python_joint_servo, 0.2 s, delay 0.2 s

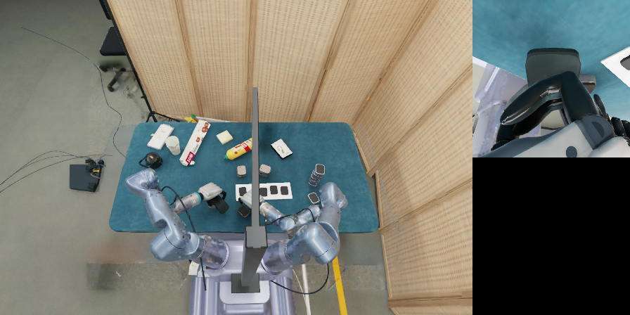R joints 48 -98 3 -109 -43 62 -62, 270 -17 58, -30 28 -91, 69 73 0, 70, tips -27 87 121, -39 145 132, -35 80 77, -48 80 63, -63 77 56. L joints -59 -81 25 -98 72 66 2, 285 133 80, -40 -42 -81, 73 -69 0, 46, tips 14 94 113, 33 134 133, 34 76 83, 44 79 65, 61 78 58. Camera -173 17 1266, 52 3 -85, 4 -100 -1
right.servo_j([0.839, -1.719, 0.052, -1.910, -0.753, 1.078, -1.081])
right.gripper.move(0.070)
right.move_thumb(-0.027, 0.087, 0.121)
right.move_index(-0.039, 0.145, 0.132)
right.move_middle(-0.035, 0.080, 0.077)
right.move_ring(-0.048, 0.080, 0.063)
right.move_little(-0.063, 0.077, 0.056)
left.servo_j([-1.028, -1.422, 0.441, -1.707, 1.260, 1.152, 0.037])
left.gripper.move(0.046)
left.move_thumb(0.014, 0.094, 0.113)
left.move_index(0.033, 0.134, 0.133)
left.move_middle(0.034, 0.076, 0.083)
left.move_ring(0.044, 0.079, 0.065)
left.move_little(0.061, 0.078, 0.058)

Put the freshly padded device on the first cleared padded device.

right.servo_j([0.849, -1.834, 0.042, -1.752, -0.792, 1.042, -1.043])
right.gripper.move(0.076)
right.move_thumb(-0.026, 0.087, 0.121)
left.gripper.move(0.029)
left.move_thumb(0.014, 0.094, 0.114)
